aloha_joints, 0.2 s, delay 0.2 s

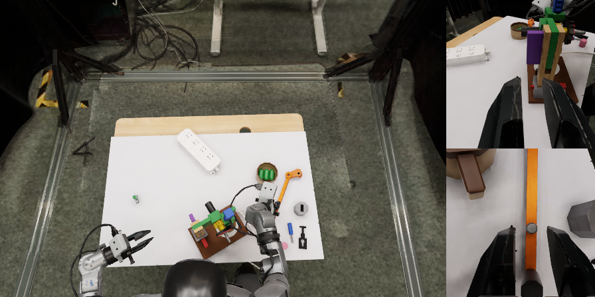R joints -33 -11 6 25 43 48 -56, 319 -228 64, 40 -49 -78, -38 -86 35, 26. L joints 22 51 18 -6 -39 -10 -68, 192 186 218, 47 -85 -25, -88 -48 0, 17. Camera 65 -42 1196, 38 0 -92, -3 -100 -1
[0.389, 0.890, 0.315, -0.100, -0.675, -0.182, -1.178, 0.21, -0.576, -0.197, 0.111, 0.432, 0.743, 0.833, -0.974, 0.32]

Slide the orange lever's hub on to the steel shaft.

[0.390, 0.890, 0.315, -0.102, -0.678, -0.182, -1.179, 0.20, -0.610, -0.184, 0.132, 0.550, 0.689, 0.748, -0.953, 0.33]
